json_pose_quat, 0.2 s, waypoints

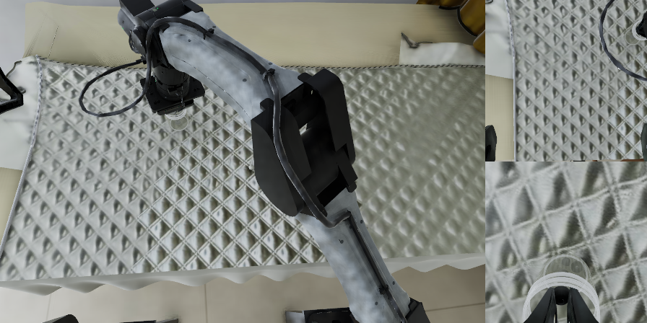R 434 100 56, 20 16 -97, 41 -91 -6, 10. L 276 278 293, 45 -1 -89, -1 -100 1, 98. Camera 57 -6 556, 44 -5 -90, -6 -100 3
{"right": {"position": [0.434, 0.100, 0.056], "rotation": [0.056, -0.971, -0.203, -0.114], "gripper": 0.010}, "left": {"position": [0.276, 0.278, 0.293], "rotation": [0.007, 0.973, -0.003, 0.230], "gripper": 0.098}}

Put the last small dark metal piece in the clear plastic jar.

{"right": {"position": [0.434, 0.100, 0.061], "rotation": [0.058, -0.970, -0.203, -0.122], "gripper": 0.025}}
